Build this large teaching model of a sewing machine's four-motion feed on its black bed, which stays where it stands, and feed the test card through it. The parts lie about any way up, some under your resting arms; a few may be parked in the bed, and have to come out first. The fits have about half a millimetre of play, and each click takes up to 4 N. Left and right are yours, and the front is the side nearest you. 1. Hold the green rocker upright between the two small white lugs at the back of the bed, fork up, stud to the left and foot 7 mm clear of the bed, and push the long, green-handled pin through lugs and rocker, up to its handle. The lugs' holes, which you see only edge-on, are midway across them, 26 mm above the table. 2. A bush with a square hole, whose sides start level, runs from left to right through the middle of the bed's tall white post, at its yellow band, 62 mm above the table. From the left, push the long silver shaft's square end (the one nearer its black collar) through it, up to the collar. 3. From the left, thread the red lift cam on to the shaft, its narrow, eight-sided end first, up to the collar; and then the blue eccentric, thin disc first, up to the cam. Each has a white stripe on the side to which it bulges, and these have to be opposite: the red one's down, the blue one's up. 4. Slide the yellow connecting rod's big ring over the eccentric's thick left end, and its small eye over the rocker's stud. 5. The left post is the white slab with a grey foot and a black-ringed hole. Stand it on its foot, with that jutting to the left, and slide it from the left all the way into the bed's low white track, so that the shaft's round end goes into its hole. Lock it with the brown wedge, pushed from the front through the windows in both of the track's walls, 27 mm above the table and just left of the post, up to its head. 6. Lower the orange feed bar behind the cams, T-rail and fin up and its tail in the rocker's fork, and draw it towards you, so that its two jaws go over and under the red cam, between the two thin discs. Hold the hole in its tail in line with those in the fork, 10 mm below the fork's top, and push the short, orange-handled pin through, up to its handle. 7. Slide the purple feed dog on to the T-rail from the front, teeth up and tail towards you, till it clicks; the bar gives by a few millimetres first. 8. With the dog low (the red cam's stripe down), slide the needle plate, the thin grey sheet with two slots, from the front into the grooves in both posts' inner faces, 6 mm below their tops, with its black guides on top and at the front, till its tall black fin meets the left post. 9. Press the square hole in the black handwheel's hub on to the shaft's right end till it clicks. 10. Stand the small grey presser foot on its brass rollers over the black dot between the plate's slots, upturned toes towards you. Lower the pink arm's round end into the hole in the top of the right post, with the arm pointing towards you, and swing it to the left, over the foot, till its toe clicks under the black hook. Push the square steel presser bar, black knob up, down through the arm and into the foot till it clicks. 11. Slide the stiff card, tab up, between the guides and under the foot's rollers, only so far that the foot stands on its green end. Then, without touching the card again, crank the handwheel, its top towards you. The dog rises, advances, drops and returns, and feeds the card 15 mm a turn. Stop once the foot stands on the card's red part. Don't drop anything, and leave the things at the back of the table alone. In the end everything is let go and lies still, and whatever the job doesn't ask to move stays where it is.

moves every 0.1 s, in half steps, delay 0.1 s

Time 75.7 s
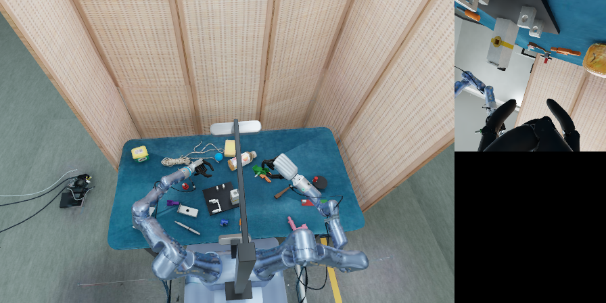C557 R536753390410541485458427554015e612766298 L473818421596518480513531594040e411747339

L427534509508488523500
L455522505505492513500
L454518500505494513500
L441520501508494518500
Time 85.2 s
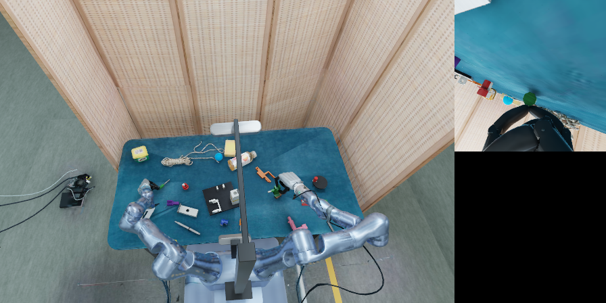C557 R561804391435573478470502595015e624724314 L395845413571556543432538563000e406743336

L496498500
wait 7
L500500500500498500535
L500500500500498500535
L501500502500500500523
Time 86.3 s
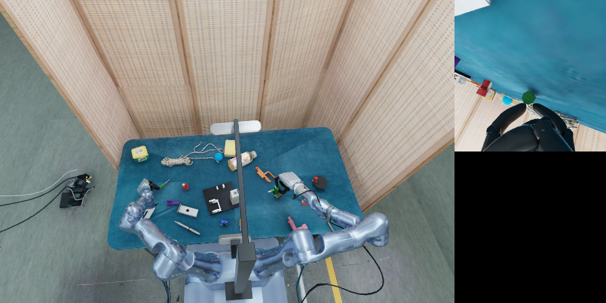C557 R561804391435573478470502595015e624724314 L395845412570556544431537562026e406742336

L501498502500500500505
hold
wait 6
L490492494
L479482487
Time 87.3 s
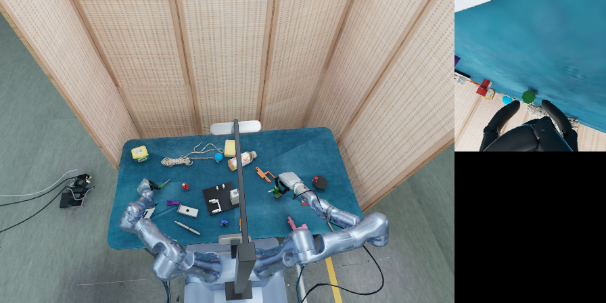C557 R561804391435573478470502595015e624724314 L395845413570556544431537562028e405742336

L460470477
L454464475
L450462473
L454462471
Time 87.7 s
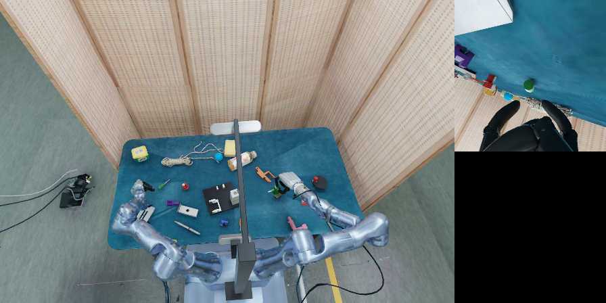C557 R561804391435573478470502595015e624724314 L386838407570557544431537562028e400736332

L472478483
L491492496
L506502499
L504502500
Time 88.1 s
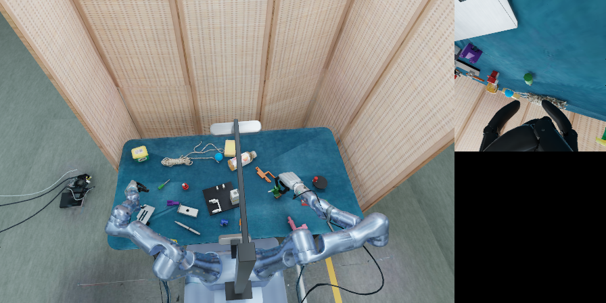C557 R561804391435573478470502595015e624724314 L382835405570557544431537562028e398732330

hold
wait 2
L515508498501492497500
L527516499501486497500
L526516497500488500500
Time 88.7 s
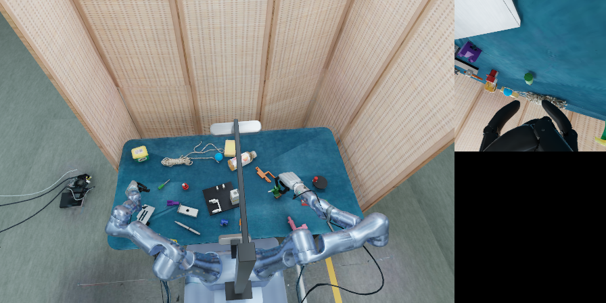C557 R561804391435573478470502595015e624724314 L385836405568556548428538559029e398733330

L518512504498494501500
L516510507
L516512507500498500500
L512512505
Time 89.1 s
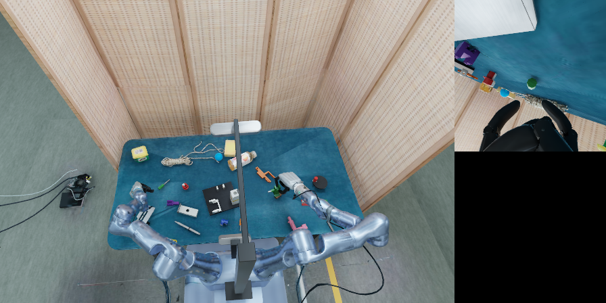C557 R561804391435573478470502595015e624724314 L388839406566556549426538556029e400735331

L514508508
L514508508502498499500
L513508507
L509508504
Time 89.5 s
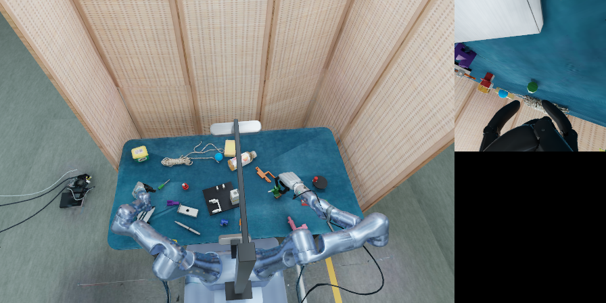C557 R561804391435573478470502595015e624724314 L390840407566556550426537556029e401737332

L504502503
hold
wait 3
L503502505
L507506508
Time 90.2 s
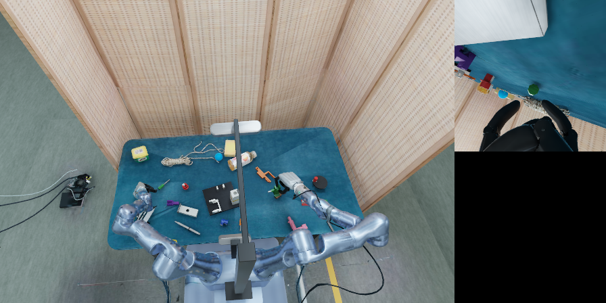C557 R561804391435573478470502595015e624724314 L391841407566556550426537556029e401738333

L511510508
L515512506
L509510504
L508510502
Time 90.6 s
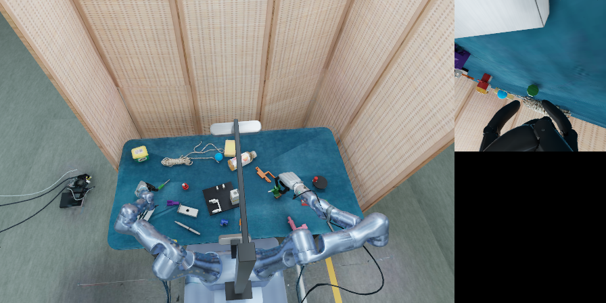C557 R561804391435573478470502595015e624724314 L393842409566556551426537556029e403739334

L509510504
L512510505
L512510505
L509512504
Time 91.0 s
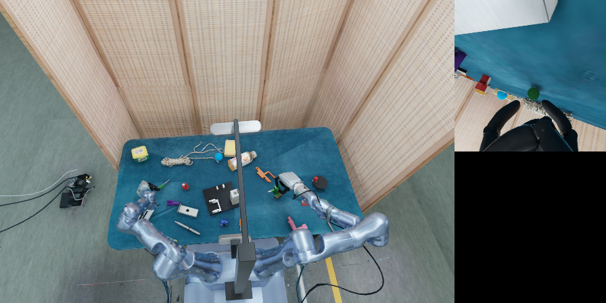C557 R561804391435573478470502595015e624724314 L394843411566556551426537556029e404741335

L512512505
L508510502
L504506500
L501504497
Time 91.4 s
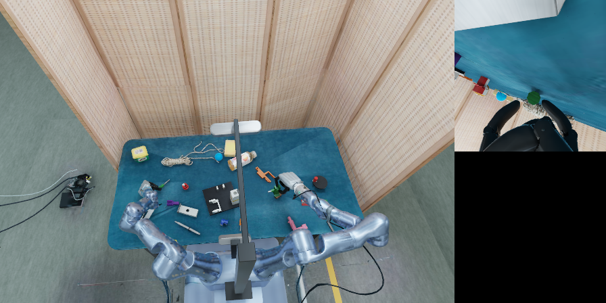C557 R561804391435573478470502595015e624724314 L396844412566556551426537556029e405742336

L501504497
L501504497
L501502497
L503502496
L503504496
L499502498
hold
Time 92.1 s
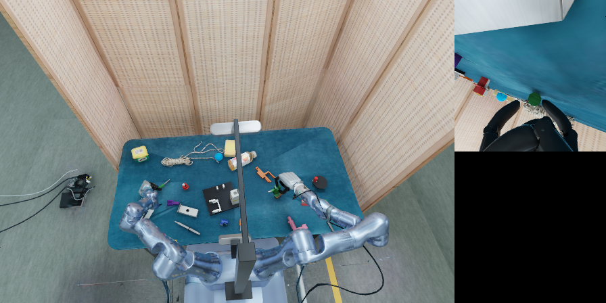C557 R561804391435573478470502595015e624724314 L396845412566556551426537556029e405742336

hold
L499502498498498501468
L499502498498498501468
L502502499500500500491
hold
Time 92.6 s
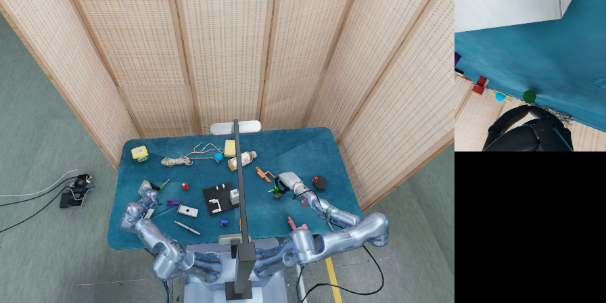C557 R561804391435573478470502595015e624724314 L396845412565556551425537555000e406742336

hold
hold
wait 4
L500500500500500500535
L500500500500500500535
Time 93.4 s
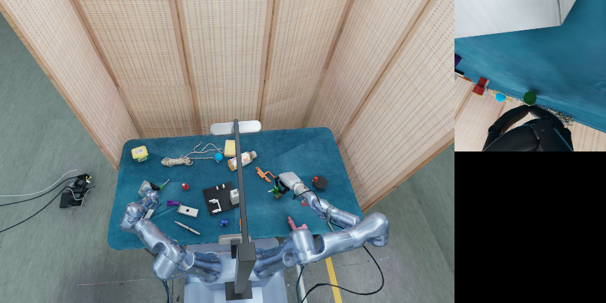C557 R561804391435573478470502595015e624724314 L396845411565556551425537555005e406742336

L500500500500500500522
L500500500500500500505
hold
hold
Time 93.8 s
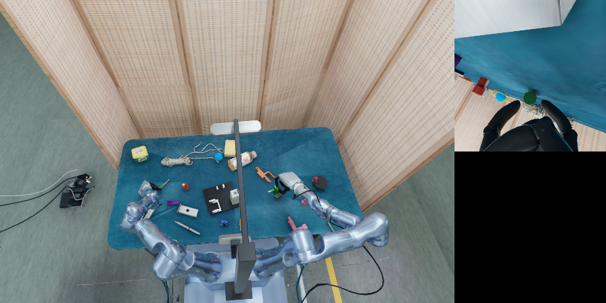C557 R561804391435573478470502595015e624724314 L396845411565556551425537555028e405742336

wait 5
L489490492
L478482485
L460468477
L454462471
L450458468
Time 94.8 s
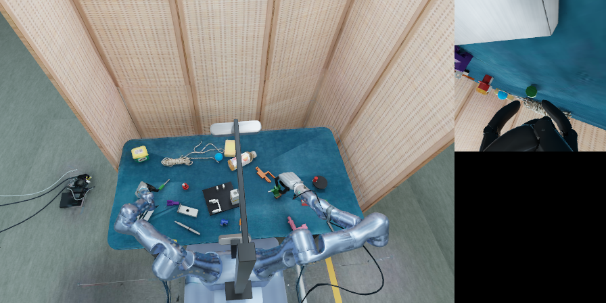C557 R561804391435573478470502595015e624724314 L392841407566556550426538555028e402738333

L450458468
L470474483
L488490495
L503498501
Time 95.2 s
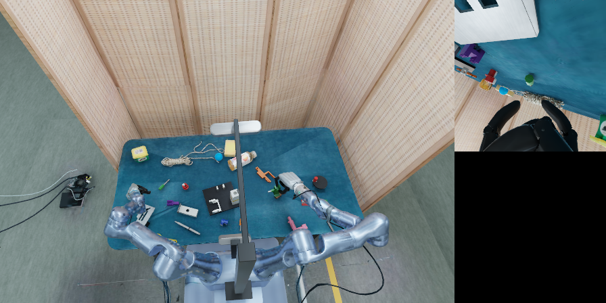C557 R561804391435573478470502595015e624724314 L384835402565556551425537555028e397732328

hold
hold
L497496502
L497496502
hold
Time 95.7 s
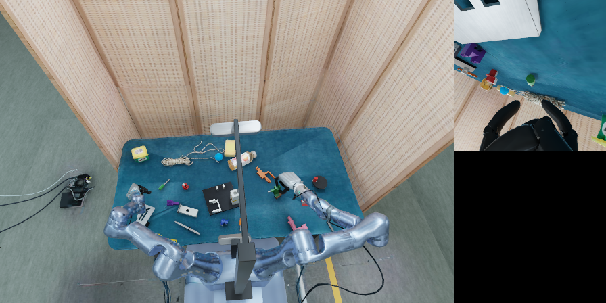C557 R561804391435573478470502595015e624724314 L385835403566556551425537555028e397732328

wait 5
L512510505500496500500
L522518511500494500500
L529520511499492498500
L523516508500494500500
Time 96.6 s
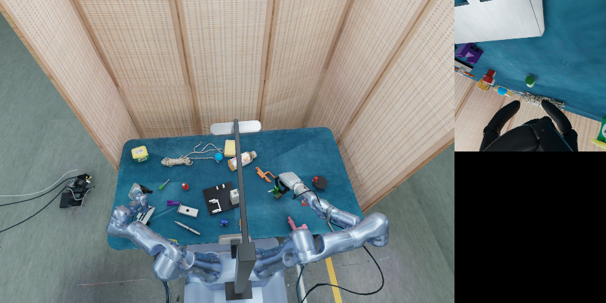C557 R561804391435573478470502595015e624724314 L387837404564556552424537553028e398734330

L516512507500494500500
L515512506
L515510506500496500500
L512510505
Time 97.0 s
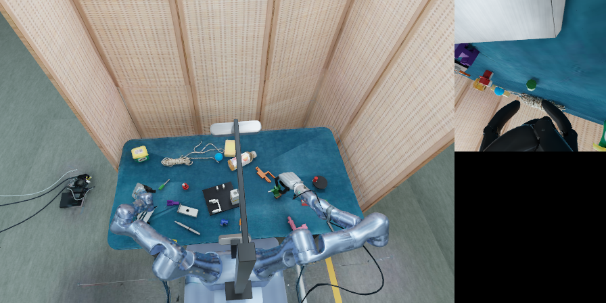C557 R561804391435573478470502595015e624724314 L390839405562556554422537551028e400736332

L515510506500496500500
L511508503
L507506501
hold
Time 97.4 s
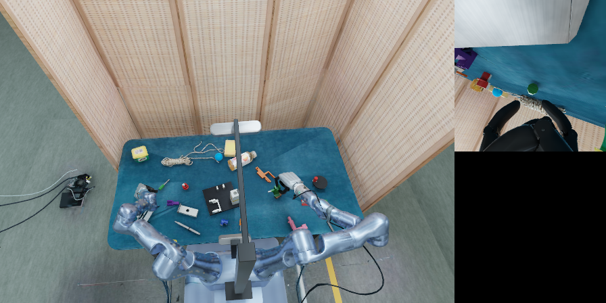C557 R561804391435573478470502595015e624724314 L392841406561557555421537549028e402738333

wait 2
L505504504
L509506509
L512508509
L511510508
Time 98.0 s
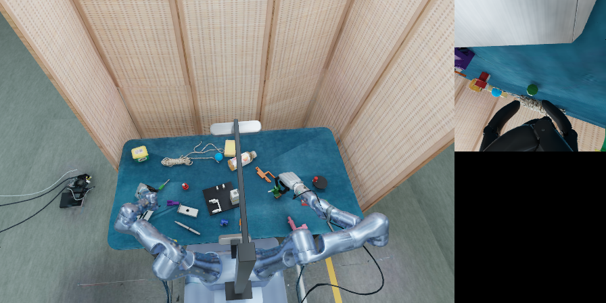C557 R561804391435573478470502595015e624724314 L393841407561556556421537549028e403739334

L507508505
L507506505
L508508507
L510510506
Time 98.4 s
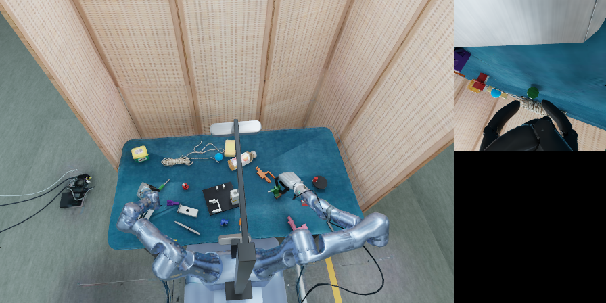C557 R561804391435573478470502595015e624724314 L394843409561556556421537549028e404740335

L510510506
L508508507
L511508508
L509508504
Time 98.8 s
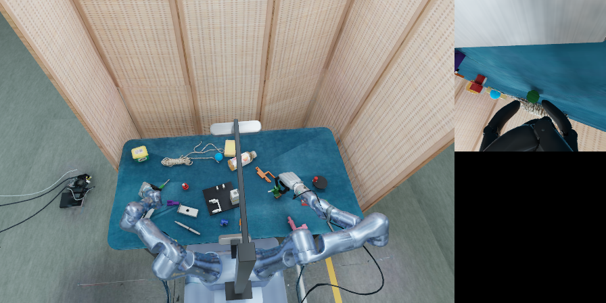C557 R561804391435573478470502595015e624724314 L396844410561556556421537549028e406742337

L503504501
hold
hold
hold
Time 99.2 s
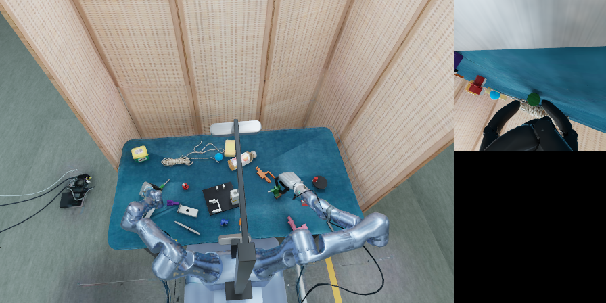C557 R561804391435573478470502595015e624724314 L397845411561556556421537549028e407743337

L500500500500500500468
L500500500500500500468
L500500500500500500491
hold
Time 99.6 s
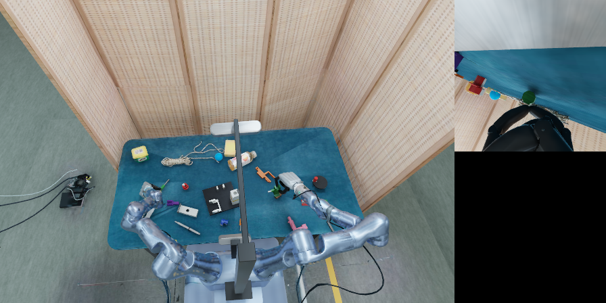C557 R561804391435573478470502595015e624724314 L397845411561556556421537549000e407743337

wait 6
L500500500500500500535
L500500500500500500535
L500500500500500500522
L500500500500500500505
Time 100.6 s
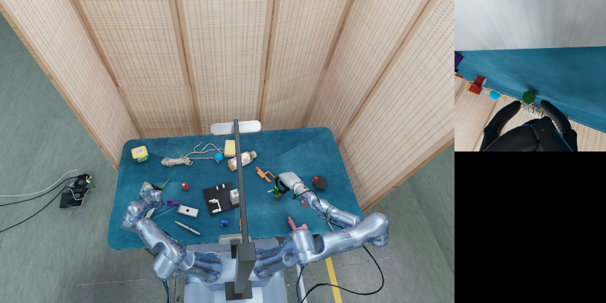C557 R561804391435573478470502595015e624724314 L397845411561556556421537549027e407743337

hold
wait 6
L490492490
L480482481
L464470472
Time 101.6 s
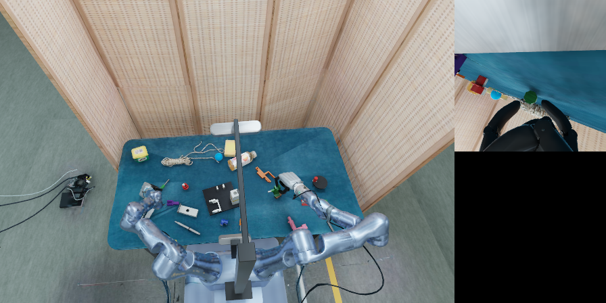C557 R561804391435573478470502595015e624724314 L396844409561556556421537549028e405741336

L459462468
L455460463
L457460464
L472476479
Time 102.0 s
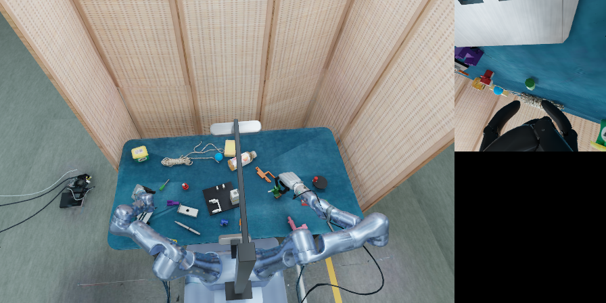C557 R561804391435573478470502595015e624724314 L388837403561556556421537549028e399734331

L490490494
L505500502
hold
hold
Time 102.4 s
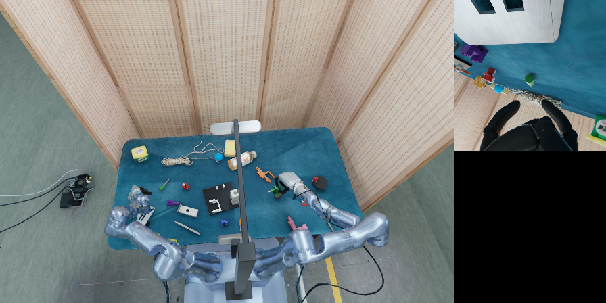C557 R561804391435573478470502595015e624724314 L386835401561556556421537549028e398732329

hold
L514508504502492499500
L526514506502484499500
L527516503499488498500
L519514505
L509512509
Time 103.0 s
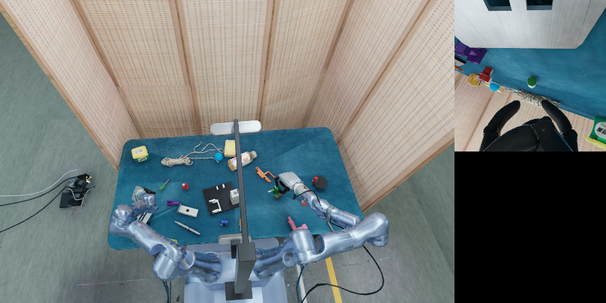C557 R561804391435573478470502595015e624724314 L390837402557556561418537543028e399735331

L512512509500498500500
L511510508
L510510506500496500500
L510510506
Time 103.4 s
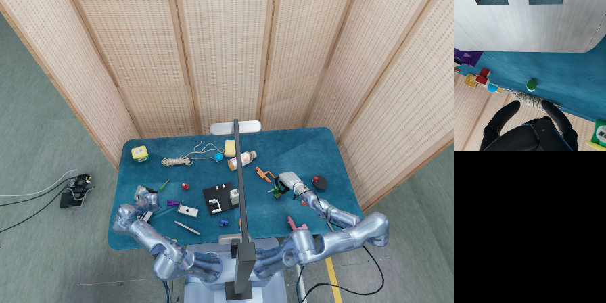C557 R561804391435573478470502595015e624724314 L392839404556556561417537542028e401737333

L510510506
L507506505
hold
hold
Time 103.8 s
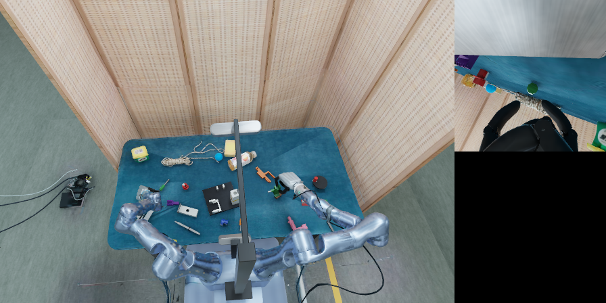C557 R561804391435573478470502595015e624724314 L394841405556555562417537541028e403739334

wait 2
L504504503
L506506506
L509508509
L509508509
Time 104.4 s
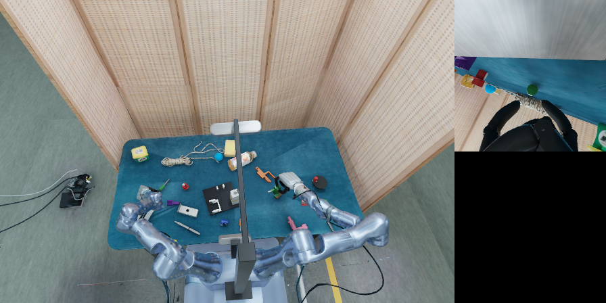C557 R561804391435573478470502595015e624724314 L394841406555556562417537541028e403739335

L508506507
L508506507
L508508510
L509510509
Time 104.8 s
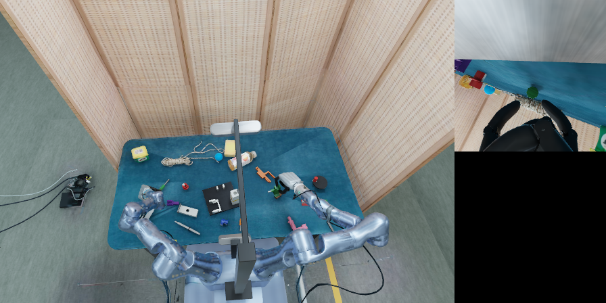C557 R561804391435573478470502595015e624724314 L396843408555556562417537541028e405741336

L509508509
L512508509
L510508510
L508506507
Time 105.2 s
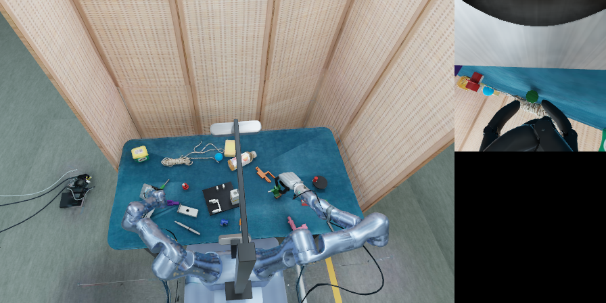C557 R561804391435573478470502595015e624724314 L397844409555556562416537541028e407743337

L505504502
L503502501
hold
hold
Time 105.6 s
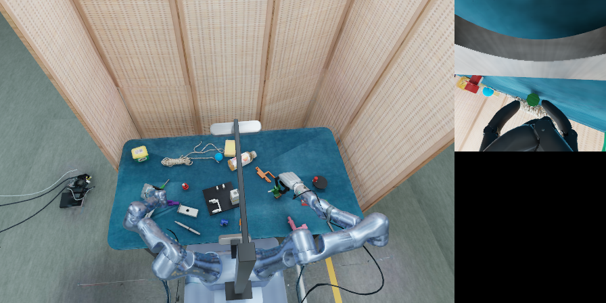C557 R561804391435573478470502595015e624724314 L398845410555556562417537541028e408744338

hold
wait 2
L500500500500500500468
L500500500500500500468
L500500500500500500491
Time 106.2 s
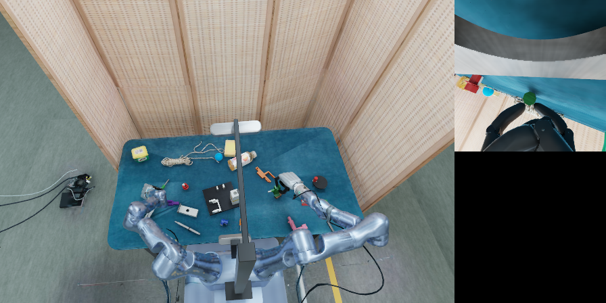C557 R561804391435573478470502595015e624724314 L398845410555556562417537541006e408744338

hold
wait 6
L500500500500500500535
L500500500500500500535
L500500500500500500522
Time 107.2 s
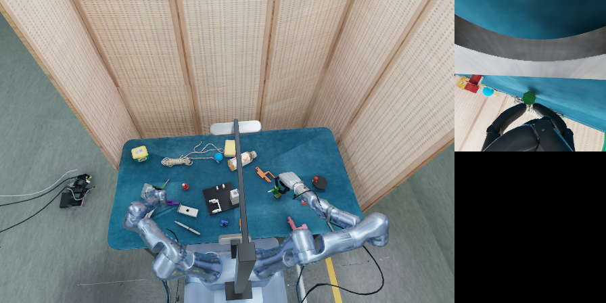C557 R561804391435573478470502595015e624724314 L398845410555556562417537541018e408744338

L500500500500500500505
hold
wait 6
L491490489
L482480480
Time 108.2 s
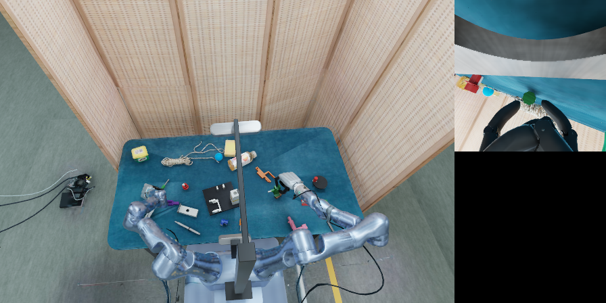C557 R561804391435573478470502595015e624724314 L398845410556555562417538541028e407743337

L465468469
L456462462
L454460459
L455458461
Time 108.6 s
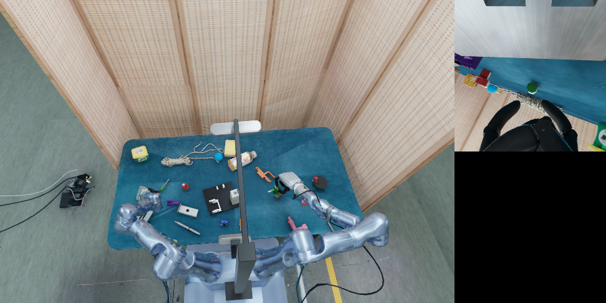C557 R561804391435573478470502595015e624724314 L392838402556556562417538541028e401737332

L474474478
L489490492
hold
hold
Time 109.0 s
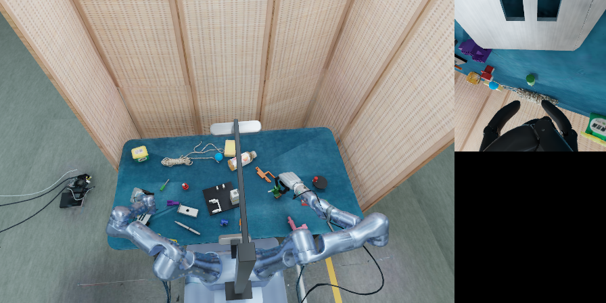C557 R561804391435573478470502595015e624724314 L389835399555556562417537541028e398733329

L496498500
L496498500
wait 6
L509502504497500515500
L518504508496500530500
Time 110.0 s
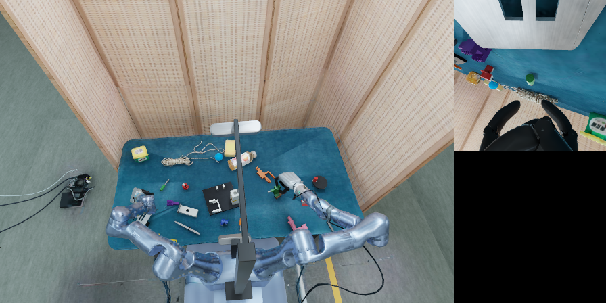C557 R561804391435573478470502595015e624724314 L388835399554557562416535540028e398733330

L532508512495502532500
L528508510495502532500
L524506510494502535500
L526508511494502535500
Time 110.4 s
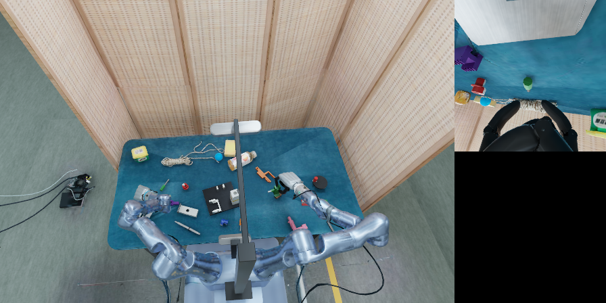C557 R561804391435573478470502595015e624724314 L392836402539569560410517540028e406739338

L525514511496502523500
L517516511498500513500
L508514507498500508500
L510514506497500506500
